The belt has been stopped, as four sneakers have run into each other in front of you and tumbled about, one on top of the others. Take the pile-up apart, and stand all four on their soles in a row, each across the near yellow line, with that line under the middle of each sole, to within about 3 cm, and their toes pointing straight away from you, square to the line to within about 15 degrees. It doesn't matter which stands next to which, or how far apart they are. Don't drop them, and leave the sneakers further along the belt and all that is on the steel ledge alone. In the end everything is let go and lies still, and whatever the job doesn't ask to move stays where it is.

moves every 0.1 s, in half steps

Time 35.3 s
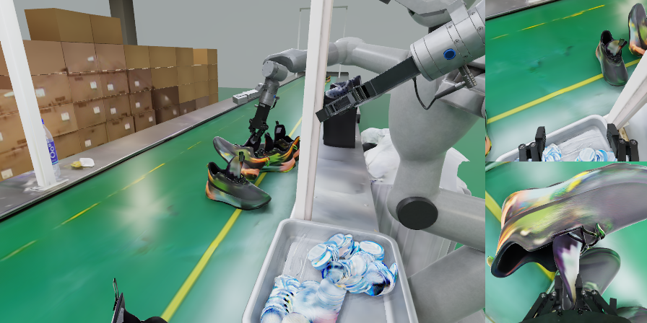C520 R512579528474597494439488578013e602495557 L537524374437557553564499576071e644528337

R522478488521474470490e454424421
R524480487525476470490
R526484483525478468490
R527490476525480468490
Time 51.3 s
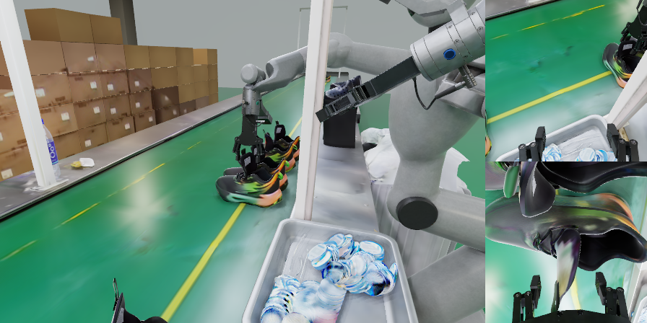C520 R504581474495597476590494458063e580498519 L537524374437557553564499576071e644528337

R501506504
R501502502500502500460
R499502502500502500460e500508508
R499500502500502500460e500508508
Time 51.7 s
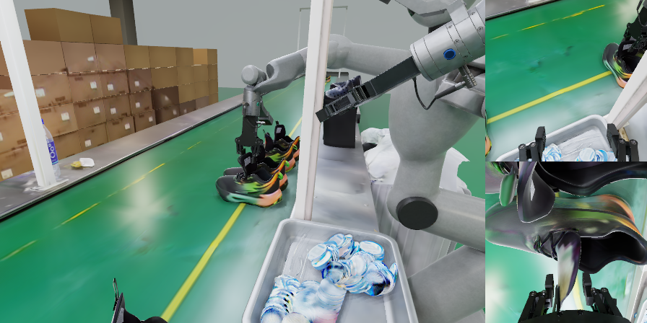C520 R504582475494597476590495456027e580499520 L537524374437557553564499576071e644528337

R500500500498502501467
R501498502500500500478
R499498502500500500486
R499498502501500502487
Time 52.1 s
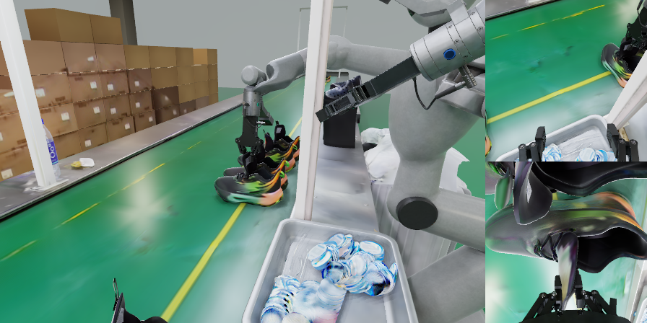C520 R505582475494597476590494456013e580499521 L537524374437557553564499576071e644528337

R498498501501500502487
R499498502500500500487
hold
hold
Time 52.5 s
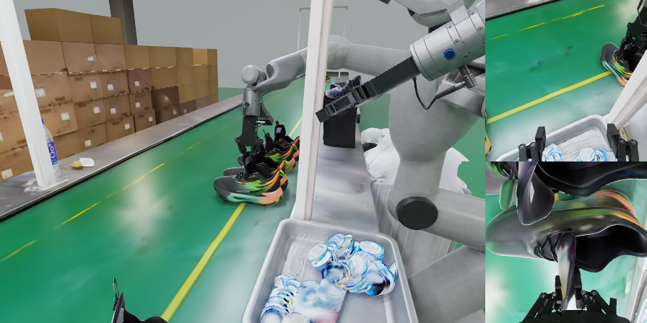C520 R505581475494597476590494456012e580499521 L537524374437557553564499576071e644528337

hold
hold
R499500498500496500490
R499500498500492500490
R500500500500492500490
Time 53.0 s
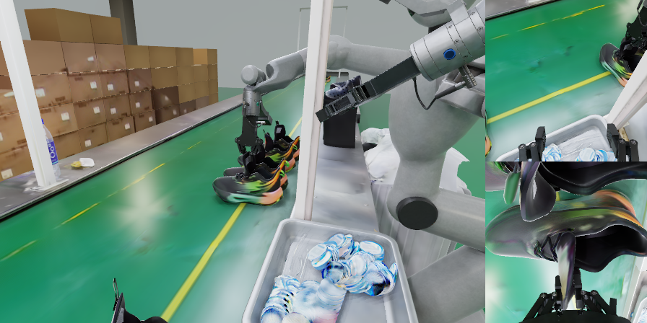C520 R504581475495597475591495459012e580499520 L537524374437557553564499576071e644528337

R501500502500490500490
R501500502500494500540
R499502502502500499540
R501502502502500499540
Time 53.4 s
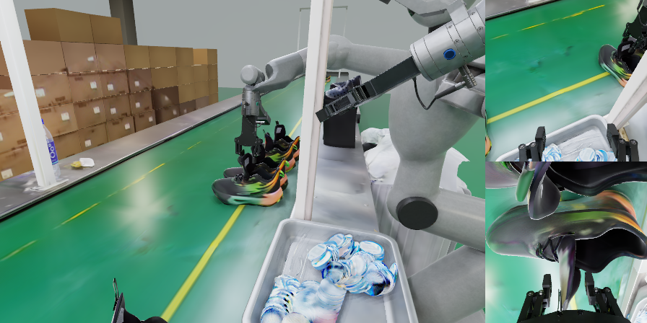C520 R504581475495597476592495462045e580499520 L537524374437557553564499576071e644528337

R502500499500498500525
R502500501500500500512
R501500502500500500505
hold
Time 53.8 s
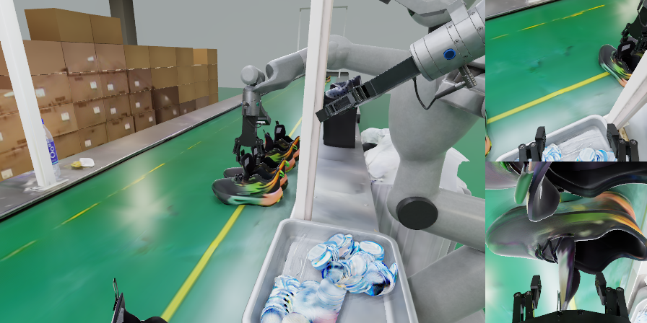C520 R505582475495597476592495462063e580499520 L537524374437557553564499576071e644528337

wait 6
R501490502
R501482504
R503460512
R507442517
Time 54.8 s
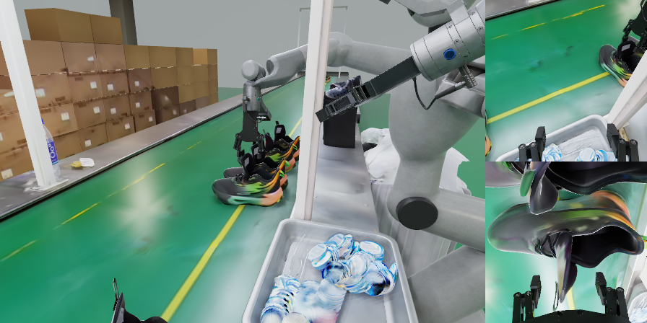C520 R505576476496597476593495463063e581496522 L537524374437557553564499576071e644528337

R513420524
R523408525499502504500
R532412525499502511500
R539422521498500515500
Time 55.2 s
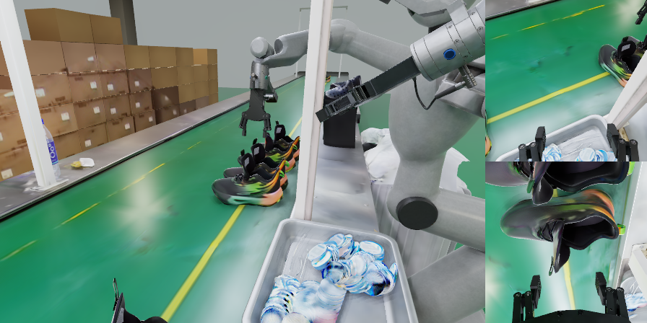C520 R511560481491597476592499462063e587485531 L537524374437557553564499576071e644528337

R540442516497500513500
R537456515499500511500
R528474511
R519482507
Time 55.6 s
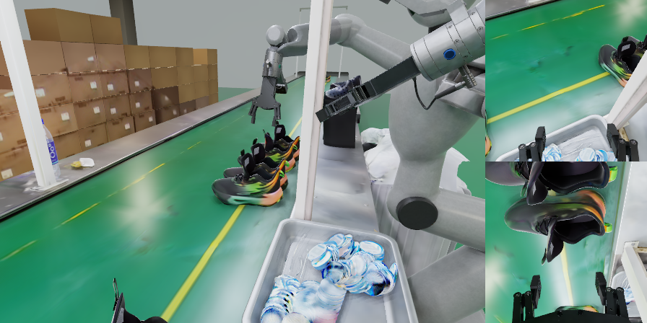C520 R517552483485596475592505462063e594479540 L537524374437557553564499576071e644528337

R507492502
hold
hold
hold
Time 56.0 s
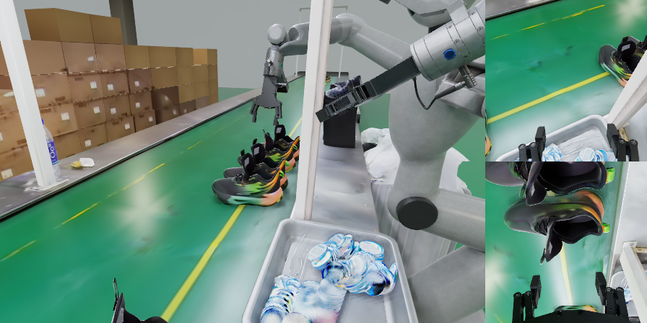C520 R518552484485596475592505462063e595479541 L537524374437557553564499576071e644528337

hold
hold
hold
hold
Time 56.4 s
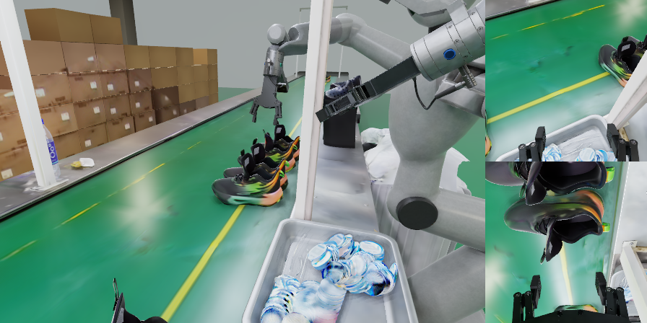C520 R518551483485596475592505462063e595479541 L537524374437557553564499576071e644528337

hold
hold
hold
hold
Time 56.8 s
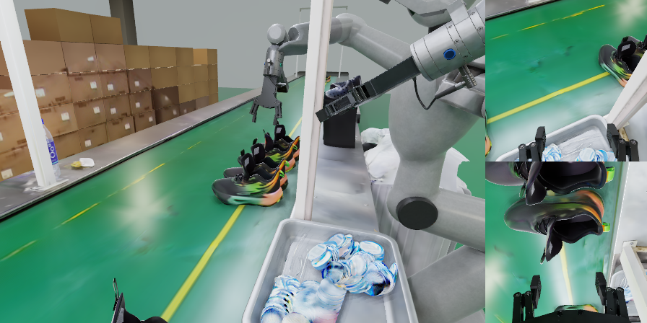C520 R518551483485596475592505462063e595479541 L537524374437557553564499576071e644528337

hold
hold
hold
hold
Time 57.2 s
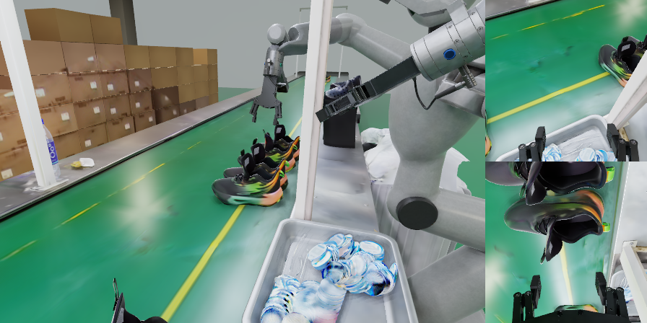C520 R518551483485596475592505462063e595479541 L537524374437557553564499576071e644528337

done
